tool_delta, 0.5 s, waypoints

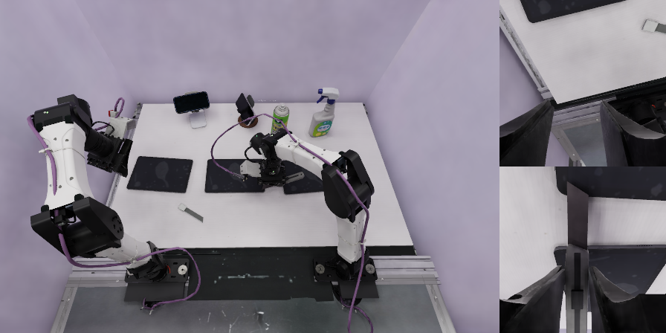R 112 797 417, 0 100 0, -6 0 100, 23. L -400 626 367, 8 97 24, 96 -1 -28, 45. Camera 857, 0 86 52, 100 0 0

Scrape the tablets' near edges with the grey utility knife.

R532515496500500500477 L499500499499500500501
